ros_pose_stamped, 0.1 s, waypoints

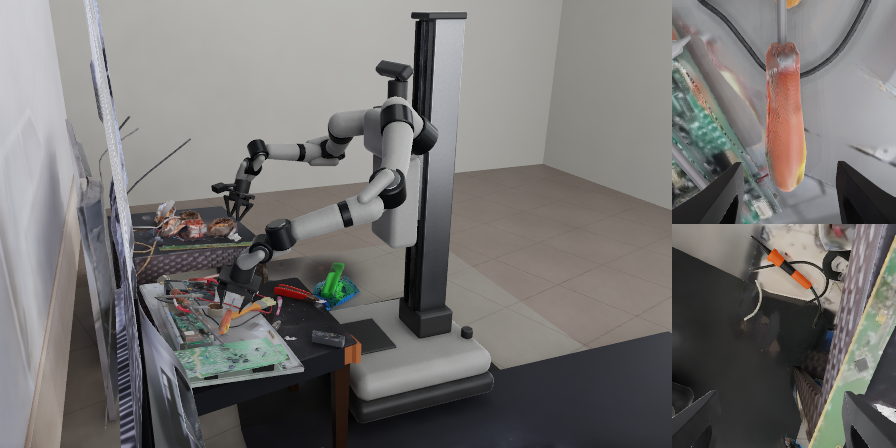R 463 -391 138, 32 10 -94, 33 -95 1, 57. L 604 252 123, 27 -21 -94, -87 36 -33, 44. Base. Camera 833 1616 840, -33 -88 -34, -94 35 0
right_pose: {position: {x: 0.4630, y: -0.3908, z: 0.1377}, orientation: {x: -0.972, y: -0.163, z: -0.167, w: 0.025}}
right_gripper: {position: 0.0566}
left_pose: {position: {x: 0.6036, y: 0.2523, z: 0.1230}, orientation: {x: -0.542, y: 0.822, z: -0.165, w: 0.052}}
left_gripper: {position: 0.0442}
base: {forward: 0.0000, left: 0.0000, turn_left: 0.000}

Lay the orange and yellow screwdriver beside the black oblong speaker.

right_pose: {position: {x: 0.4630, y: -0.3906, z: 0.1373}, orientation: {x: -0.973, y: -0.156, z: -0.167, w: 0.029}}
right_gripper: {position: 0.0573}
left_pose: {position: {x: 0.6130, y: 0.2487, z: 0.1080}, orientation: {x: -0.545, y: 0.820, z: -0.166, w: 0.059}}
left_gripper: {position: 0.0460}
base: {forward: 0.0000, left: 0.0000, turn_left: -0.001}
